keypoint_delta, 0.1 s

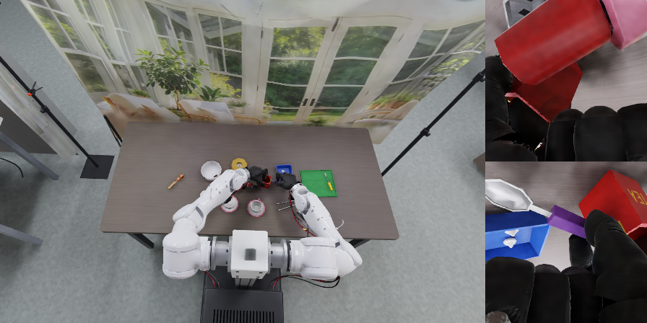R 215 1347 632, -83 54 14, -20 -5 -98, 6, tips 19 -132 190, 17 -153 185, -3 -123 118, 10 -123 107, 24 -121 99. L 141 1369 648, 64 70 -33, 21 25 94, 51, tips -35 107 201, -30 172 200, -28 122 116, -12 121 111, 6 120 103. Camera 1408, 2 87 49, 100 -2 0

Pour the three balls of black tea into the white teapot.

R530493508505507491507508504t500500500i500500500 L500500500490489458510511542t500500500i500500500
